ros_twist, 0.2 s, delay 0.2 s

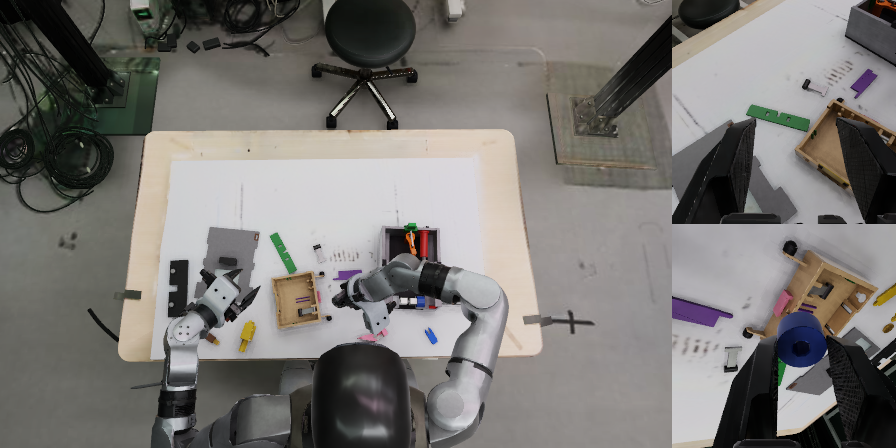R 222 18 116, -2 43 -90, -59 73 36, 25. L 247 204 189, 67 -55 -49, -67 -74 -9, 45. Camera 65 38 1115, 31 -1 -95, -1 -100 1

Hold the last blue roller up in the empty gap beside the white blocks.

right_twist: {linear: {x: 0.092, y: -0.020, z: 0.036}, angular: {x: 0.40, y: 0.02, z: -0.14}}
right_gripper: {position: 0.000}
left_twist: {linear: {x: 0.032, y: -0.115, z: 0.001}, angular: {x: 0.18, y: -0.13, z: -0.41}}
left_gripper: {position: 0.047}
